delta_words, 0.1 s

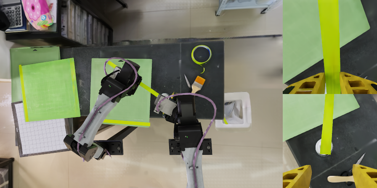R -50 861 -53, -42 84 34, 46 -12 88, 51. L -210 914 40, 10 98 14, 52 -17 84, 17. Camera 1055, -20 98 -2, 98 20 0

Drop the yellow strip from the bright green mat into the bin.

R left 16 up 7 away 8 tipaway 4 ccw 1 tipleft 3 open 1 L right 0 tipaway 0 close 4
